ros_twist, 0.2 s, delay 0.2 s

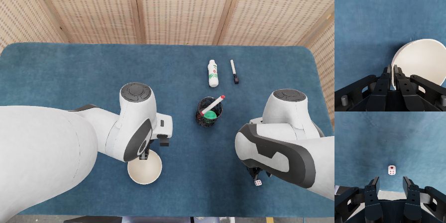R 274 -328 75, -45 -14 -88, 29 -96 0, 43. L 321 67 59, -21 -1 -98, -97 -8 21, 4. Camera 173 -14 830, 36 2 -93, 8 -100 1

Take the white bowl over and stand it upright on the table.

right_twist: {linear: {x: -0.013, y: -0.007, z: -0.035}, angular: {x: 0.00, y: 0.00, z: 0.00}}
right_gripper: {position: 0.042}
left_twist: {linear: {x: 0.000, y: 0.000, z: 0.000}, angular: {x: 0.00, y: 0.00, z: 0.00}}
left_gripper: {position: 0.026}
